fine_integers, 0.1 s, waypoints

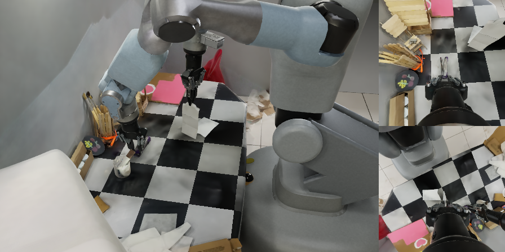R 335 8 142, 4 9 -99, 44 89 10, 8. L 489 133 17, -2 -26 -97, -100 7 0, 23. Camera 152 1050 817, 14 -80 -59, -98 -18 0
33545,758,14185,6990,30353,1549,801,48934,13253,1713,20015,-21540,2680,2329

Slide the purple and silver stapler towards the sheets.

33320,564,14004,6989,30358,1550,86,48904,13235,1720,20083,-21469,2685,1638
